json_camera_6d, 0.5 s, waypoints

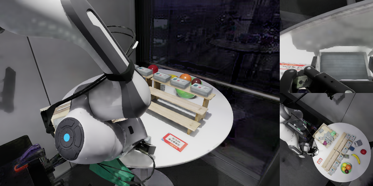R 0 183 577, 36 32 88, -86 -24 44, 83. Camera 453, -1 -87 -49
{"arm": {"position": [0.000, 0.183, 0.577], "rotation": [-0.353, 0.917, -0.185, -0.863, -0.242, 0.443], "gripper": 0.083}}

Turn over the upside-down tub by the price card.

{"arm": {"position": [0.000, 0.182, 0.574], "rotation": [-0.364, 0.904, -0.222, -0.864, -0.239, 0.442], "gripper": 0.084}}
